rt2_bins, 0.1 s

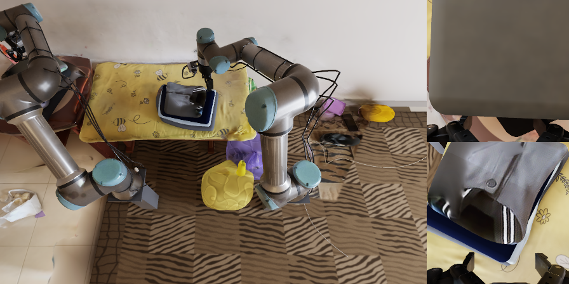R 515 19 203, 1 1 -100, 95 31 1, 88. L 623 933 262, 1 -1 -100, -79 61 -2, 87. Camera -277 -23 1168, 42 0 -91, 1 -100 0

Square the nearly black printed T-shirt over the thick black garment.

0 128 128 128 128 128 128 1 130 130 128 128 128 127 1
